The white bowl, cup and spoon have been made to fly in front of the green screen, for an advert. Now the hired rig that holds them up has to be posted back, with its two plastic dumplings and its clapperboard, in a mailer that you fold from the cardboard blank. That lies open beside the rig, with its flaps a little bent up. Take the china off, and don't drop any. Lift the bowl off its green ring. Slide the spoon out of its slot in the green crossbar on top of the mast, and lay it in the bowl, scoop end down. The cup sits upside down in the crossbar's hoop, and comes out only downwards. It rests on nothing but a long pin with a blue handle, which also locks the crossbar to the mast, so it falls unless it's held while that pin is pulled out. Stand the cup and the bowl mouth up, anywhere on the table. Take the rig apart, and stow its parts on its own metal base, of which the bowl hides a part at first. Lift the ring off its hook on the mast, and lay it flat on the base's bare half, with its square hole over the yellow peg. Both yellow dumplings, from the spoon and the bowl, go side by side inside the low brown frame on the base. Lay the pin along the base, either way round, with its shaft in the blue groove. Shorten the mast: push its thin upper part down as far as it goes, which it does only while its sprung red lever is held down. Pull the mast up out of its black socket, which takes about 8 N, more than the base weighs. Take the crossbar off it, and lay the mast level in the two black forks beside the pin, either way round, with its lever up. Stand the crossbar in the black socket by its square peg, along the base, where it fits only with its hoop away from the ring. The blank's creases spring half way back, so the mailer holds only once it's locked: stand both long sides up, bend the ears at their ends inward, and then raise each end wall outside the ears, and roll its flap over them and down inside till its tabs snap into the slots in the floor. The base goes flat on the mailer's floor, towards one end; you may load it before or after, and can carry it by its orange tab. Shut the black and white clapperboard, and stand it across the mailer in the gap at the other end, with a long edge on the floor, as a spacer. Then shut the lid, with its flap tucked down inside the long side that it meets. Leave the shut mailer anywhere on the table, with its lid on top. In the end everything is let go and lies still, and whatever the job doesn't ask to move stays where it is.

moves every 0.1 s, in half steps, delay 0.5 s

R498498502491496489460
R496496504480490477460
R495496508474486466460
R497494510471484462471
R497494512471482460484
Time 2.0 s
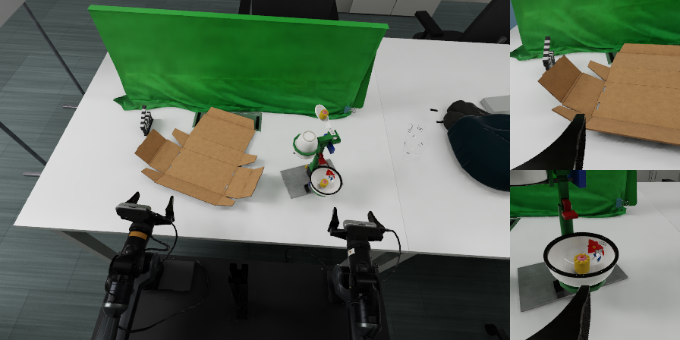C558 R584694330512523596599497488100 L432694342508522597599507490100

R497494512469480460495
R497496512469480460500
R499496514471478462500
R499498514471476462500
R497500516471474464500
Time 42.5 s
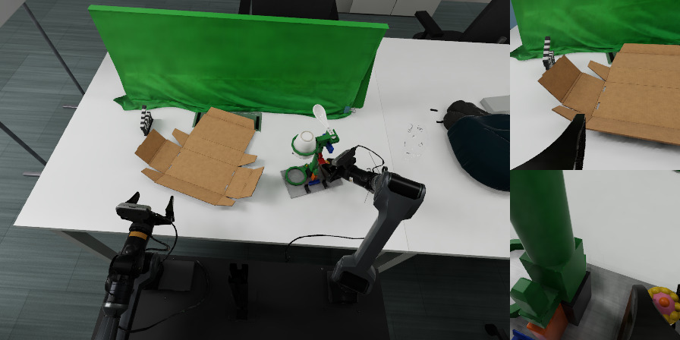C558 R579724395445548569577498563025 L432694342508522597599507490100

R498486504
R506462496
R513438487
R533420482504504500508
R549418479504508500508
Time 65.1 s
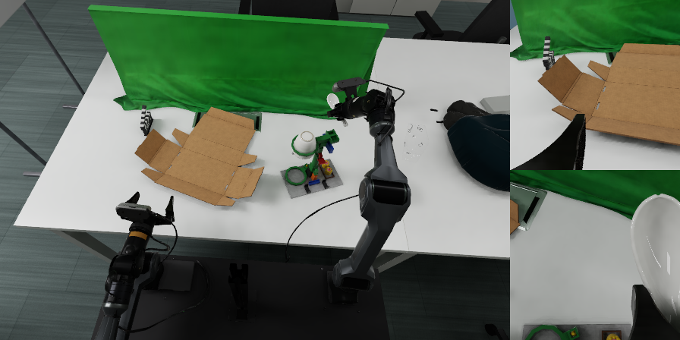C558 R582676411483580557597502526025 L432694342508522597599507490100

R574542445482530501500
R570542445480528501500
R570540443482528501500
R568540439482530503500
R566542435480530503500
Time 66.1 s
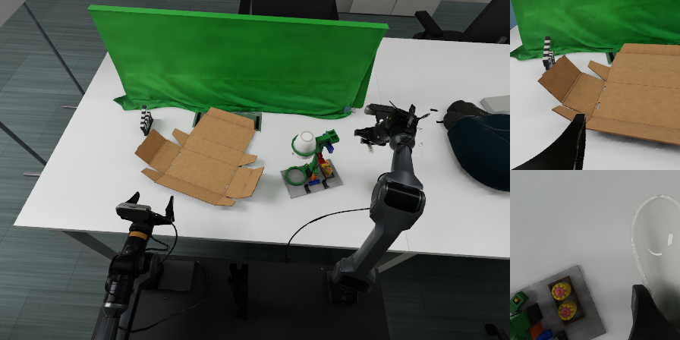C558 R611693394500592539599506486025 L432694342508522597599507490100

R549536422480530503500
R546536419480530503500
R544536415480530503500
R540534415482528503500
R533540424482526505500
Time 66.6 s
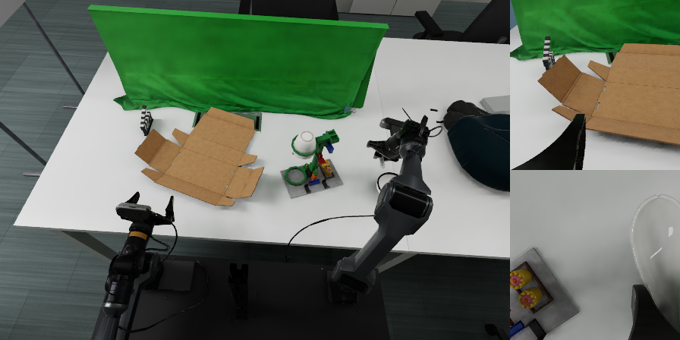C558 R623700381505596528594505466025 L432694342508522597599507490100

R527544432484522505500
R517550453490516503500
R510556471494508500500
R507540485
R505540492
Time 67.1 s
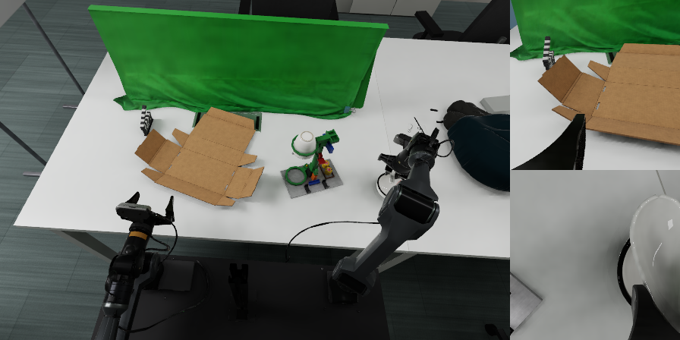C558 R631706367508598516586501448025 L432694342508522597599507490100

R505542492
R503546490
R503538490494502502500
R503534490
R503532490
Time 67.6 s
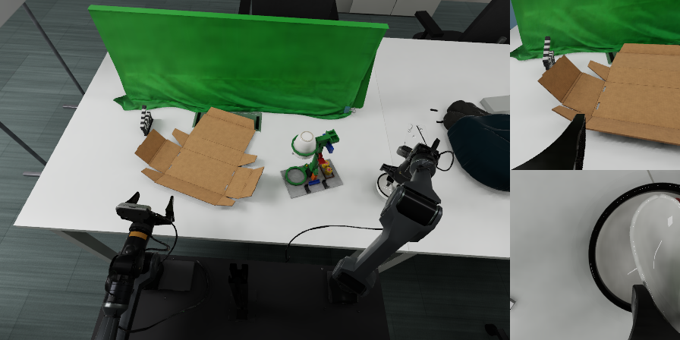C558 R633713362509599513583500444025 L432694342508522597599507490100

R503532490
R501534490
R501536490
R501532490
R501526490
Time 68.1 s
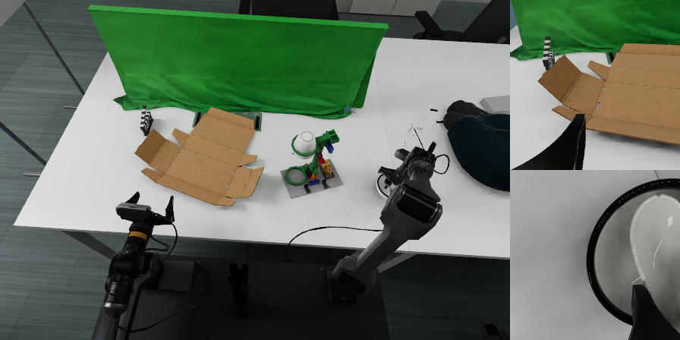C558 R633718362509599512583500443025 L432694342508522597599507490100

R501520490
R501518490
R501518490
R501518490
R501514490
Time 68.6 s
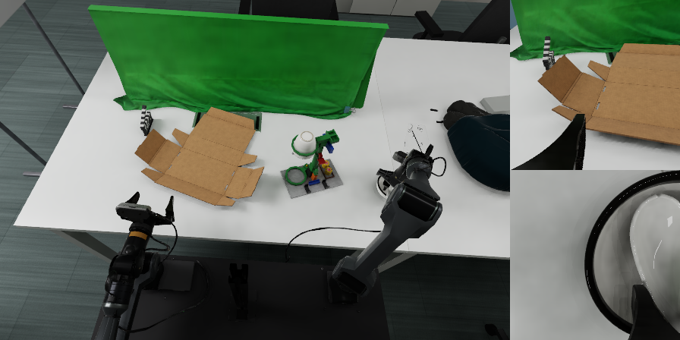C558 R633721362509599512582500443025 L432694342508522597599507490100

R502508494
R502502496
hold
hold
hold
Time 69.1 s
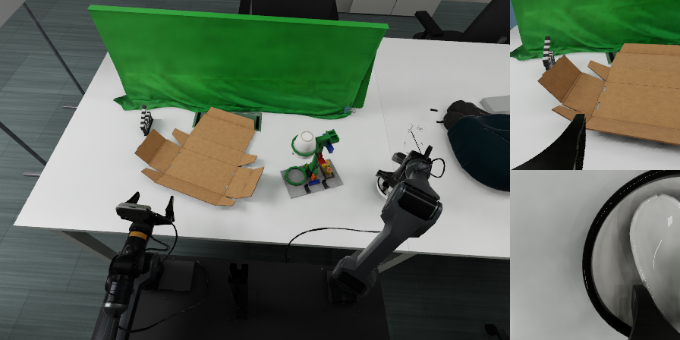C558 R633723361508599510582499443025 L432694342508522597599507490100

hold
R500500500500500500514 L508494503491502487500
R500500500500500500511 L519486507482502473500
R498470498500500500506 L527480508475502462500
R498440496 L531478510473504458500
R498438498 L524486506480502467500
R500420498502500498500 L527488508478502467500
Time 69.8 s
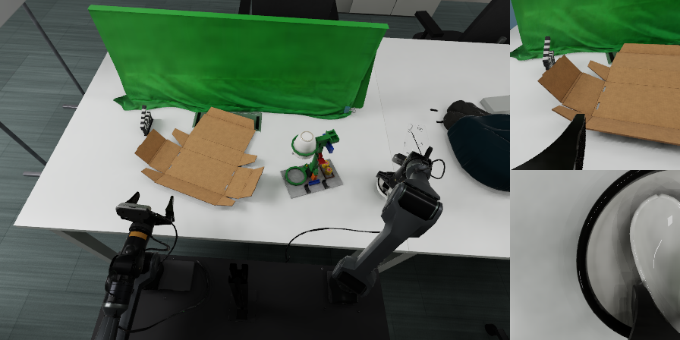C558 R634723361508599510582499443029 L432694342508523597599507490100

R500410498504500496500 L531486512473502464500
R508414495507502483500 L539482515469504460500
R514424493510502473500 L543478517469504458500
R520440499515502463500 L547480517467504456500
R520452505519498459500 L549480517467504456500
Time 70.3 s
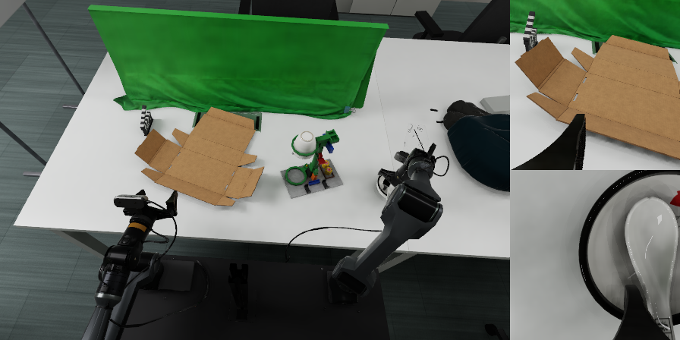C558 R633717361508599509582499443036 L436690344516534593598483490100

R517454515525494456500 L551482518465504458500
R513450519529492456500 L554480520467504460500
R504444528533488460500 L558480522465504460500
R498442532535484461500 L560480522465502460500
R487440539536480465500 L564482522463502460500
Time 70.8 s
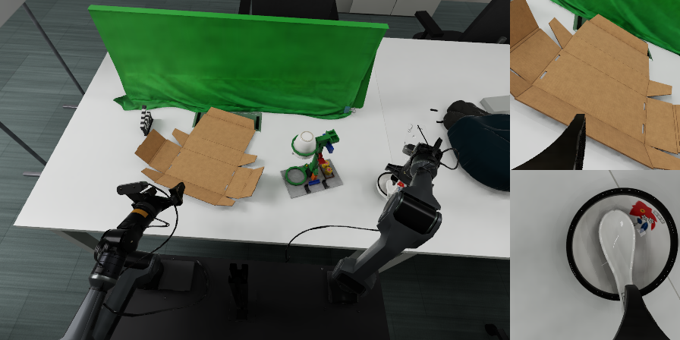C558 R637705359525596515580489441036 L445686347528546584589454496100

R477438544536476467500 L566484522461502461500
R465438547538472471500 L568484523461502463500
R455438547538470473500 L570484523461502463500
R441440546537466479500 L572484523461502463500
R431442547537464483500 L574484521459502465500
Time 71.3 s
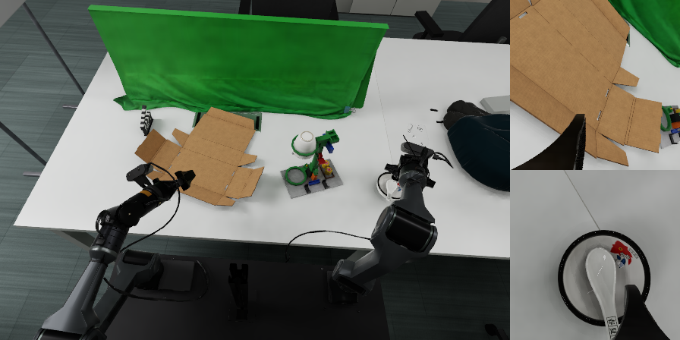C558 R639697362547581535580478443036 L455682352542555572574433508100

R423446543535460488500 L576484521459502465500
R415450540533460490500 L576486521459502465500
R436460529524470492500 L555490512472502476500
R432464525522470496500 L553492512472502478500
R421468522520466499500 L559488514470502476500
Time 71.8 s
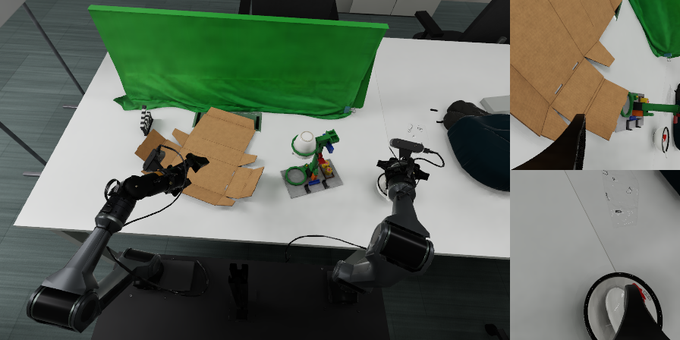C558 R630688370549562561586477455036 L468679357557559557555421527100

R431472517518472499500 L551490512472502478500
R423472515518468501500 L555492512470504476500
R417472512516466501500 L559492514468504476500
R422476509514468501500 L555492510472504478500
R416478506514466503500 L557490512472504478500
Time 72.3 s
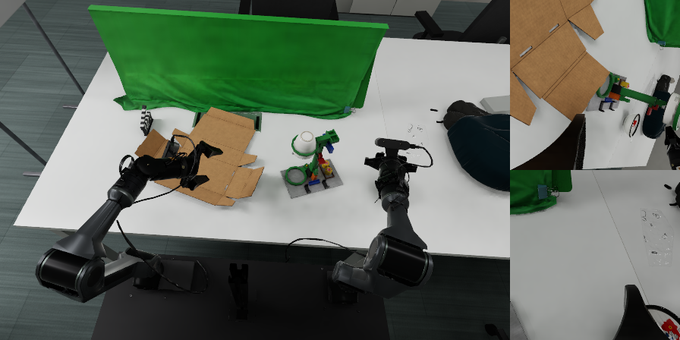C558 R617683376535549580594479471036 L480678362567560544541421545100

R410480502512464503500 L561492512470504476500
R418480500510468505500 L557492510473504480500
R415484494508466505500 L559492510468504478500
R409486490508464505500 L561492512468504478500
R415488490508466505500 L555494510470504478500
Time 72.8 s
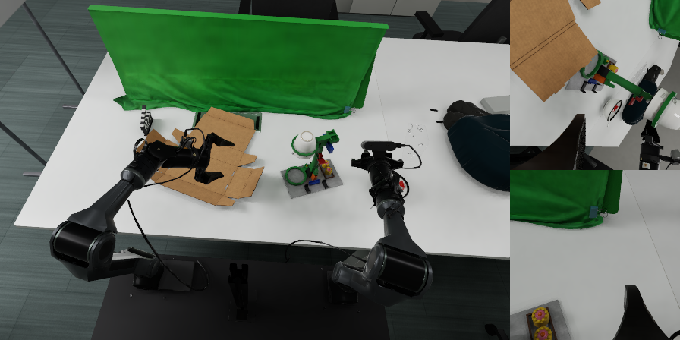C558 R603680378517543589598482490036 L489677366575556534530425559100

R415490484507466508500 L557494508468504478500
R412492478505464508500 L561494510466506476500
R418492478503468508500 L557494508471506480500
R445490486502478504500 L563496510466506476500
R472488494502490502500 L571496511462506475500
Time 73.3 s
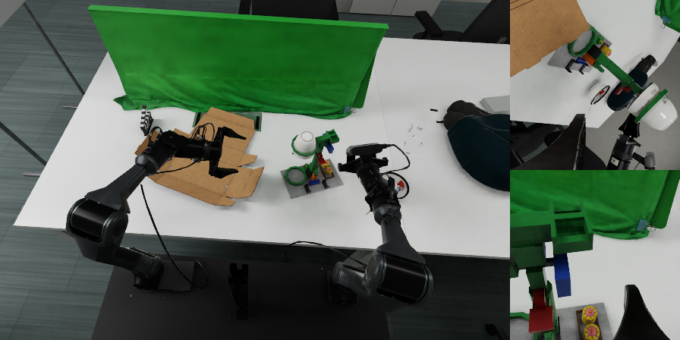C558 R587680377494539592598486512036 L500676370583551524520434573100

R488488497 L577498515456506471500
R492488499 L579498515454506471500
R492486499 L577500513454508471500
R492486499 L577500511456508471500
R496488500 L552498504468506478500
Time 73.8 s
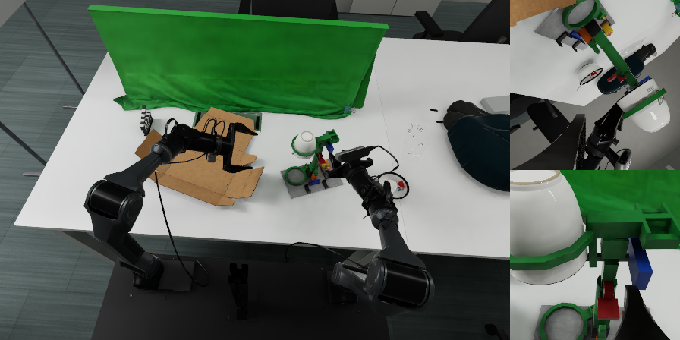C558 R575680374477539589595491529036 L511677374589543513513448585100

R498492500 L546498503471506480500
R500494502 L544498503473506480500
R500496502 L544498503471508480500
L534498498479506485500
L528496496481506487500
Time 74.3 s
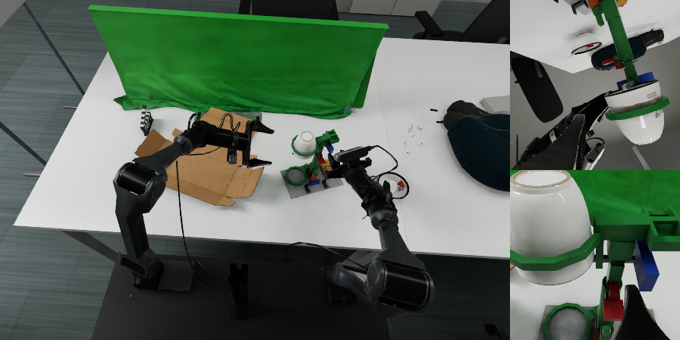C558 R574679373476538589595490530036 L525680379595530501507473596100

L526494494485506487500
L524494496485506487500
L522496494485506487500
L522494494485506489500
L522494494485506489500
